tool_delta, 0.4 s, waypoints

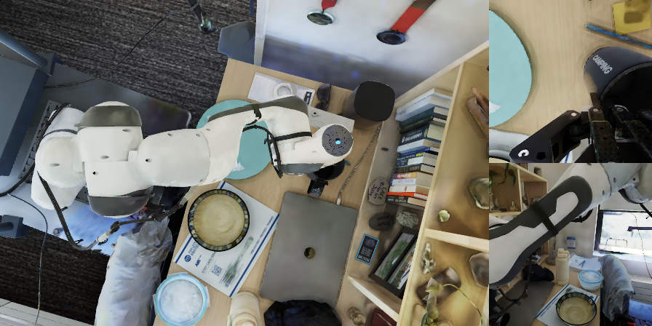R 192 1197 110, 0 100 -1, 95 0 -31, 8. Camera 1367, -1 100 8, 100 1 0

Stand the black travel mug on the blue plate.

R502490457500500500492
